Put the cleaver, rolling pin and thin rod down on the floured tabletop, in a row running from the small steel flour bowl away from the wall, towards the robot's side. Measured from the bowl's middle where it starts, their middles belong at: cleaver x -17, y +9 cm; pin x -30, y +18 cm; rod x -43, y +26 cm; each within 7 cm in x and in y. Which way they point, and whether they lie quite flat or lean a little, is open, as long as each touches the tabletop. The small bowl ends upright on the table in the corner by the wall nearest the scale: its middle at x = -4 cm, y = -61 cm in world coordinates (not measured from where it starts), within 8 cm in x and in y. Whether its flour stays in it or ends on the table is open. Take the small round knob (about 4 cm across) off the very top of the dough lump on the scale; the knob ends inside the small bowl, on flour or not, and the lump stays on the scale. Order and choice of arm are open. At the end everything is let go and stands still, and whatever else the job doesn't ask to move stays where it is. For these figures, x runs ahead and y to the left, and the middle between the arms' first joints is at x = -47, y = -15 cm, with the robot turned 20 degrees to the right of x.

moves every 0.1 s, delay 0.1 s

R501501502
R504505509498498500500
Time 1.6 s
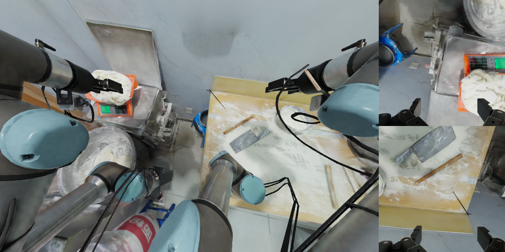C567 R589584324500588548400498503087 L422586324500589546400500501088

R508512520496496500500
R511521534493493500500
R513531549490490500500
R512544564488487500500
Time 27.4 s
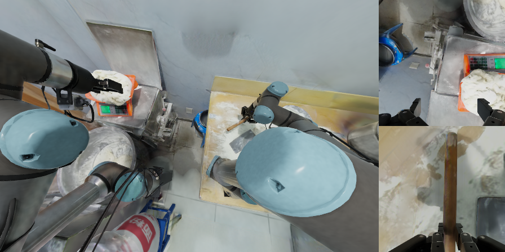C567 R598667331500600500552500414021 L422586324500589546400500501088

R500477501
R500476501
R500475500
R500481500
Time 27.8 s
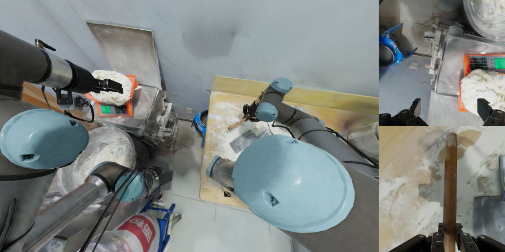C567 R598662331500600500552500414021 L422586324500589546400500501088

R500487500
R500493500
R500496501
hold
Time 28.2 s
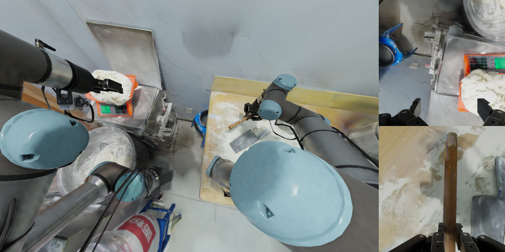C567 R598658331500600500552500414021 L422586324500589546400500501088

hold
hold
hold
hold
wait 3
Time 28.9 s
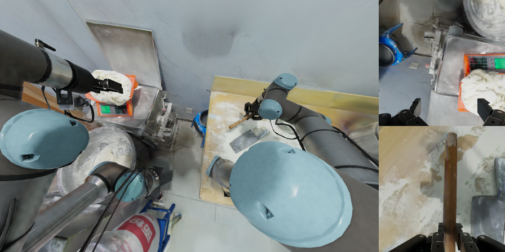C567 R598658331500600500552500414021 L422586324500589546400500501088

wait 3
R504500498
R515500495500503500490
R533500489500506500490
R554499481500510500490
R574499471500514500490
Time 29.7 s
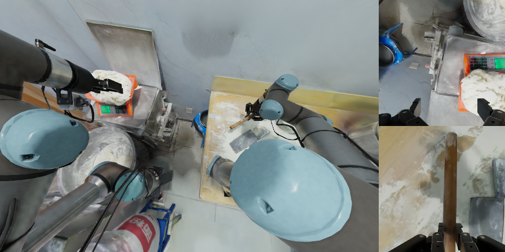C567 R601658330500600500550500413021 L422586324500589546400500501088

R591499458500518500490
R604499444500521500490
R612499429500523500490
R587499440500519500490
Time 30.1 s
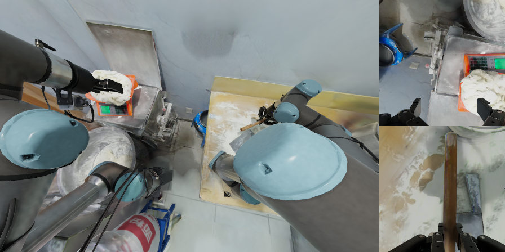C567 R622658322500600500538500407021 L422586324500589546400500501088

R587499429500520500490
R585498417500521500490
R588498402500523500490
R568498419500519500490
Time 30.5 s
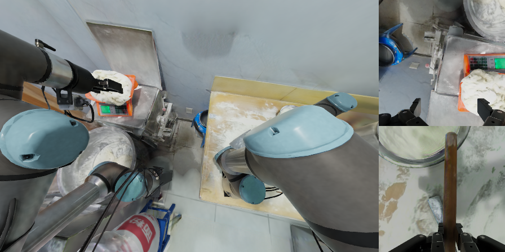C567 R644658305500600500521500402021 L422586324500589546400500501088

R564499411500520500490
R557499405500520500490
R553499398500521500490
R547499396500520500490
